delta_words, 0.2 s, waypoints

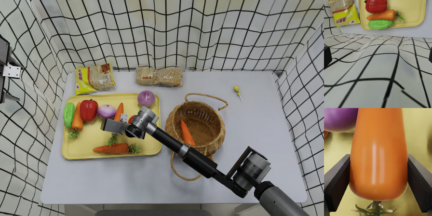R -185 923 431, -34 83 44, 91 41 -5, 40. L -390 536 380, 2 95 30, 0 30 -95, 82. Camera 981, 0 87 49, 100 0 0

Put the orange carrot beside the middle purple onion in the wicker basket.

R right 1 up 14 near 1 tipaway 0 close 18 L right 0
